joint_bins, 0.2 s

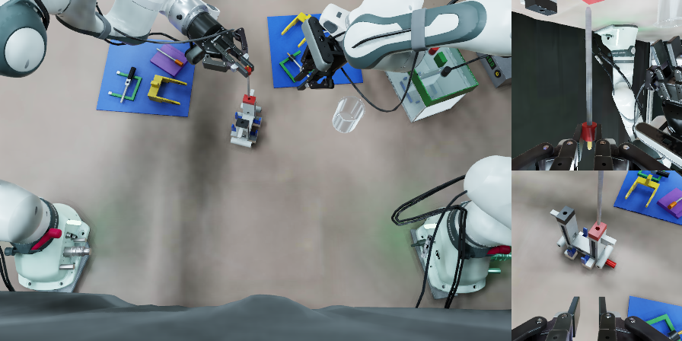R joints -37 20 77 -139 25 155 -92, 365 -120 167, -14 51 -85, 96 27 0, 24. L joints -18 36 -14 -103 -72 85 -43, 344 21 267, -70 -71 1, 71 -70 0, 16. Camera -172 1 1146, 29 0 -96, 1 -100 1

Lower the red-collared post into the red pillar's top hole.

128 128 128 128 128 128 128 70 128 129 128 128 128 129 129 1
